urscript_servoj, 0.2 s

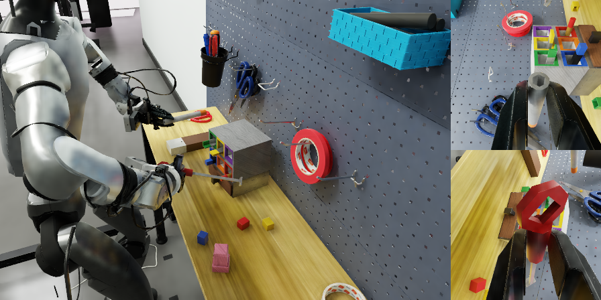R joints -29 -70 62 -5 -42 -25 -22, 212 -83 146, 37 84 -40, 29 30 91, 17. L joints -11 66 -54 15 53 -16 61, 218 144 150, 67 -74 0, -1 -1 -100, 15. Camera 162 -711 605, 20 81 -55, 97 -24 0
servoj([-0.5104, -1.2153, 1.0781, -0.0814, -0.7254, -0.4400, -0.3779]) # right
rq_move(203) # right
servoj([-0.1930, 1.1447, -0.9428, 0.2542, 0.9292, -0.2840, 1.0720]) # left
rq_move(209) # left

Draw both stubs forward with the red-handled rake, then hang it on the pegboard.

servoj([-0.5432, -1.2274, 1.0959, -0.1886, -0.8280, -0.3627, -0.2228]) # right
rq_move(255) # right
rq_move(255) # left
